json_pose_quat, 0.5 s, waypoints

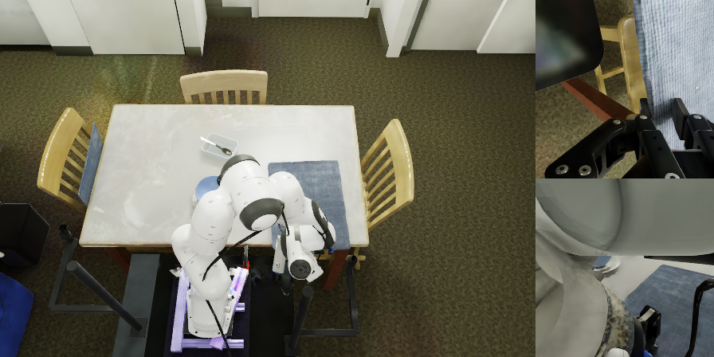R 209 -341 14, 57 -10 -81, 80 -14 58, 25. Camera -462 -212 1563, 54 1 -84, 4 -100 1
{"arm": {"position": [0.209, -0.341, 0.014], "rotation": [0.232, 0.730, 0.612, 0.197], "gripper": 0.025}}

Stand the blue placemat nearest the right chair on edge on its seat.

{"arm": {"position": [0.241, -0.344, 0.167], "rotation": [0.229, 0.731, 0.613, 0.195], "gripper": 0.000}}
